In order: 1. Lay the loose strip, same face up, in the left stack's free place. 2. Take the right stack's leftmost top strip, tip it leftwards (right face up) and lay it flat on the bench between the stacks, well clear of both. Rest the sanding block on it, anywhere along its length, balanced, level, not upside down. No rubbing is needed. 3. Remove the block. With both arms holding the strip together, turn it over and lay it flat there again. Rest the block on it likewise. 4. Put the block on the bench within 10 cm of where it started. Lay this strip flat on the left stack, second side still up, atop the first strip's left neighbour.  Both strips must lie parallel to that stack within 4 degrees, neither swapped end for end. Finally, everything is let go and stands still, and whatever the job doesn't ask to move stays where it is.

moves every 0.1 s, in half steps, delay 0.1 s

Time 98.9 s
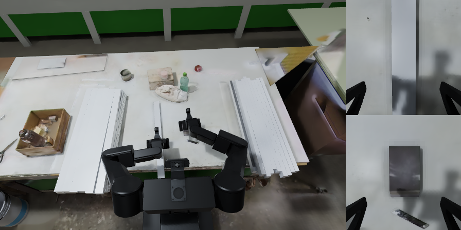C557 R525797421493591542599500516097e592750364 L474804389497592538600500509097e411756352

L499520509500498500493
L499540519500498500493
L497562522497498500480
L498570528497498500484
L494554523496496502492
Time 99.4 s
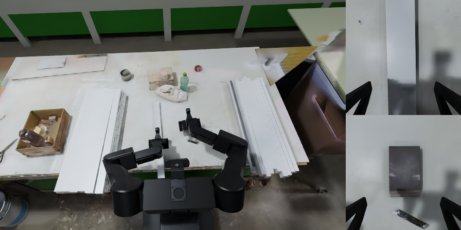C557 R525797421494591542599500516097e592750364 L474812393497592539600500507078e412761348

L494540513494494501500
L498526513e509522484
L499518504498498499492e508518486
L500512497498498499492
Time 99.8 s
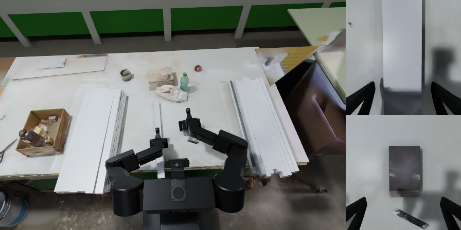C557 R525797421494591542599500516097e592750364 L473819397496592538600500509071e414766345

hold
hold
hold
hold
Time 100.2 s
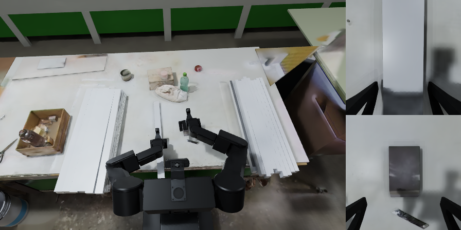C557 R525797421494591542599500516097e592750364 L473819396496592538600500510065e414767344

L499500502499500502493
L500500500500500500493
hold
hold
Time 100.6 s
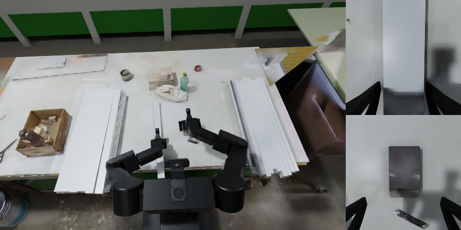C557 R525797421494591542599500516097e592750364 L473820396496592538600500510058e414767344

hold
hold
L502500501500502500460
L502500501500500500460
L500500500500500500460
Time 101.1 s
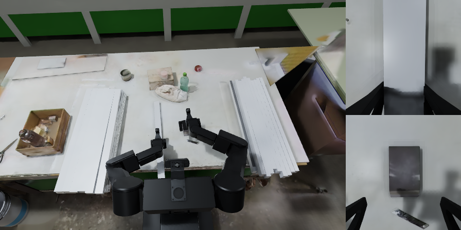C557 R525797421494591542599500516097e592750364 L473820396496593538600500510045e414767344

L500500500500500500460
L500500500500500500460
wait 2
L497480505
L494462508
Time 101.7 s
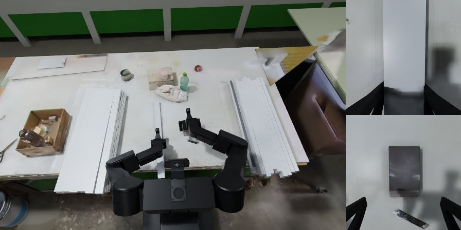C557 R525797421494591542599500516097e592750364 L473820396496593537600500510045e414766345

L479426519
L466396530507504500490
L440384541512504501490
L425392540510504500490
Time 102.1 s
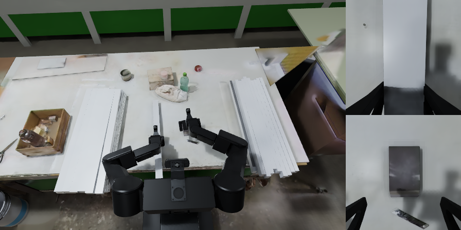C557 R525797421494591542599500516097e592750364 L471812396496595532600501509045e411760348

L412410528507504500490
L403416527508504499490
L412424528510502497490
L422428528510500500490e438434473
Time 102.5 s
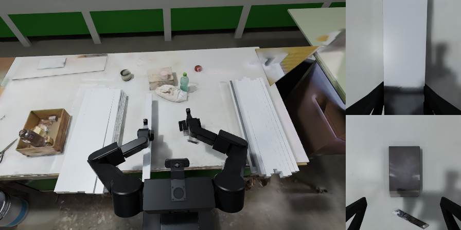C557 R525797421494591542599500516097e592750364 L452797401497594533600501505045e395747345

L433432526508502499490e448434480
L458446522510502503490
L453452518509500501490
L450450516506504499490
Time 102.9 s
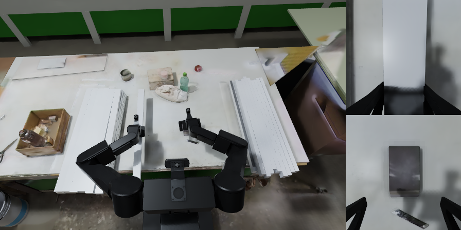C557 R525797421494591542599500516097e592750364 L441790403498594534600501504045e386738340

L425436523510500500490
L436444525512494501490
L439452523509494501490e472456478
L440460519e470456474
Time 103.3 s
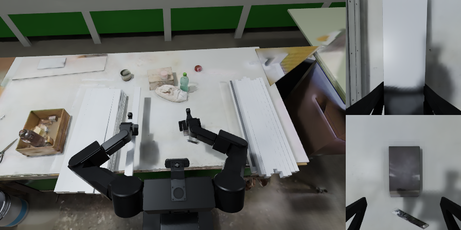C557 R525797421494591542599500516097e592750364 L432784404500594534600500502045e380732334

L413454519507500505490
L398462519508494503490
L402468521509492501490
L407470520507494500490
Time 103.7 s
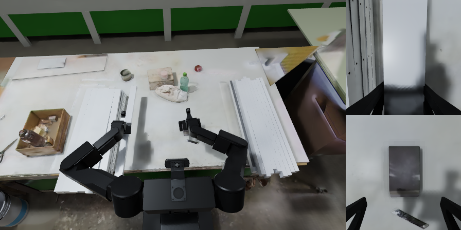C557 R525797421494591542599500516097e592750364 L422781405501594534600500498045e376727329

L436480511504494501490
L433486509505494503490
L427490510
L409492507504494501490
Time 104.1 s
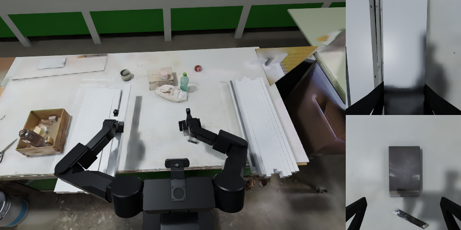C557 R525797421494591542599500516097e592750364 L410780407501594535600500497045e372723324

L422488506503490502490
L422486506503490502490
L426486511506496502490
L410488510506494502490
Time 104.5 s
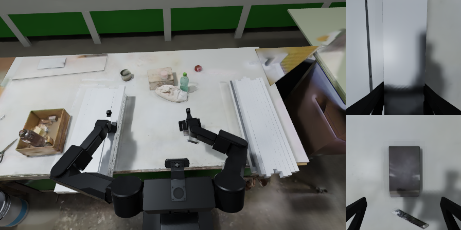C557 R525797421494591542599500516097e592750364 L398782407501594535600500497045e370721320

L423486505503490502490
L424494503503490502490
L427504507506496502490
L431504505504494501490
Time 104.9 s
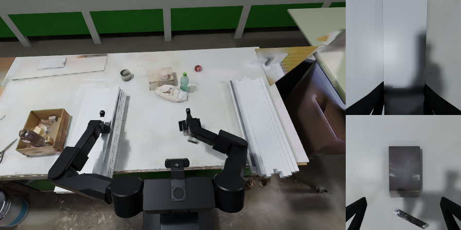C557 R525797421494591542599500516097e592750364 L387784408501594535600500498045e369720317

L443510501503492502490
L463514503504494501490
L482514502
L489510505
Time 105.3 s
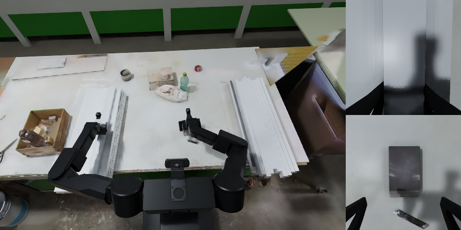C557 R525797421494591542599500516097e592750364 L380788408500593536600500500045e369720317

L490504503
L493502503
L494502501502498501524
L494502501502498501524
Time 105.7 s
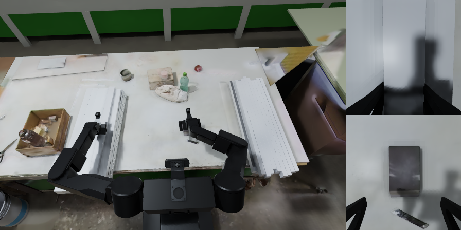C557 R525797421494591542599500516097e592750364 L380789408500593537600500500045e369720317

L494504501500500500522
L496502499499500502505
hold
L504500501
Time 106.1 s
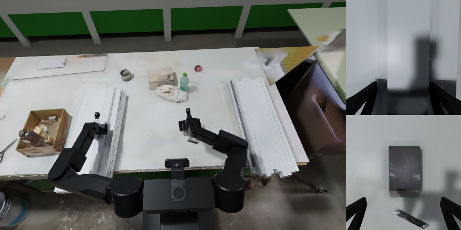C557 R525797421494591542599500516097e592750364 L379789409499593538600500501068e369721317

L504500501
L502486497
L502470494
L506440487
L505418479
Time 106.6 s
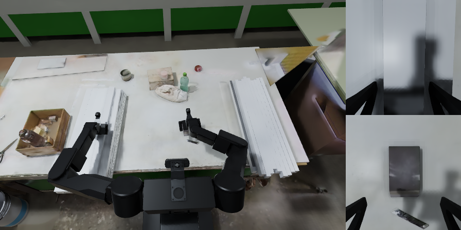C557 R525797421494591542599500516097e592750364 L380788408500593536600500501068e369720316

L515398476507500500516
L532400471506500499516
L550418467503504500521
L554428472504506501514
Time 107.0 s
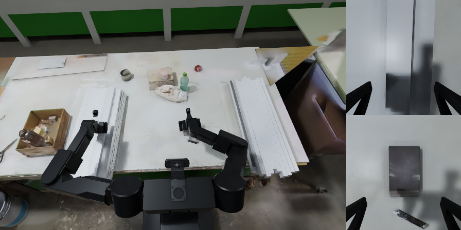C557 R525797421494591542599500516097e592750364 L384773402498593536600500503085e367714310

L539446476504504501512
L526456484504504501506
L508472489
L501480496
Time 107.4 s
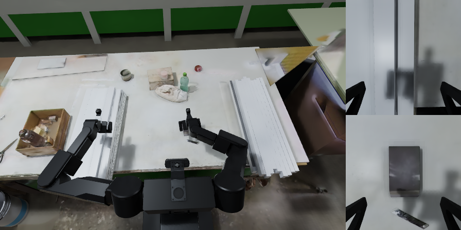C557 R525797421494591542599500516097e592750364 L391765399499593537600501500099e366712308

L495486497
L495488497
L495486497
L495488497
L495490497
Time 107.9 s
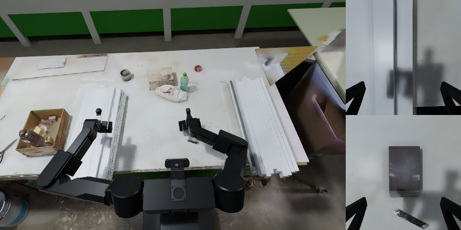C557 R525797421494591542599500516097e592750364 L391764398499593537600501500099e366711307

L498496496
hold
hold
hold
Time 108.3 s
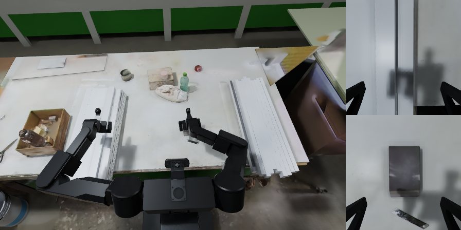C557 R525797421494591542599500516097e592750364 L391763398499593538600501500099e366711307

hold
hold
hold
hold
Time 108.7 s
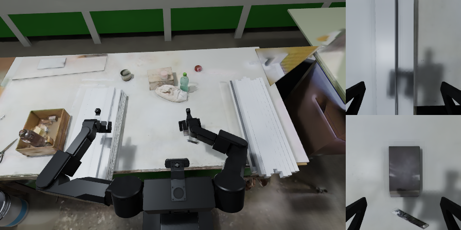C557 R525797421494591542599500516097e592750364 L391763398499593538600501501099e366710307

hold
hold
hold
hold
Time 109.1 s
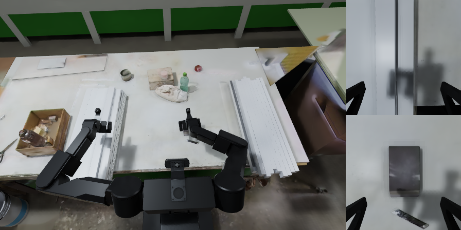C557 R525797421494591542599500516097e592750364 L391763398499593538600501500099e366710307

hold
hold
hold
hold
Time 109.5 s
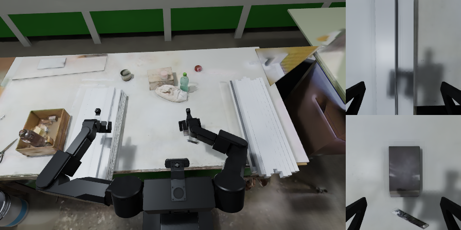C557 R525797421494591542599500516097e592750364 L391763398499593538600501500099e366710307

done
